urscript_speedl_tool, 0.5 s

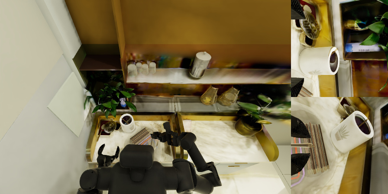R 68 1097 472, -66 62 43, 73 38 57, 29. L -271 1058 370, 13 24 96, 99 3 -14, 105. Camera 1255, 0 77 63, 100 0 0

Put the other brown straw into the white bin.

speedl(in_tool([0.001, 0.000, 0.000, 0.01, 0.01, -0.01]), a=5) # right
rq_move(255) # right
speedl(in_tool([0.000, 0.000, 0.000, 0.00, 0.00, 0.00]), a=5) # left
rq_move(0) # left
